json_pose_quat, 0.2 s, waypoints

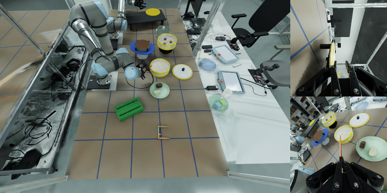R 395 -466 253, 18 67 -72, 59 -66 -46, 3. L 445 928 161, 89 -46 -1, 0 -1 100, 36. Camera 424 -1125 998, 0 49 -87, 100 -1 -1
{"right": {"position": [0.395, -0.466, 0.253], "rotation": [0.319, -0.889, -0.263, -0.195], "gripper": 0.003}, "left": {"position": [0.445, 0.928, 0.161], "rotation": [0.602, 0.607, 0.367, 0.367], "gripper": 0.036}}

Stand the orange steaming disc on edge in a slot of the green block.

{"right": {"position": [0.360, -0.599, 0.259], "rotation": [0.179, -0.934, -0.263, -0.166], "gripper": 0.000}, "left": {"position": [0.445, 0.929, 0.161]}}
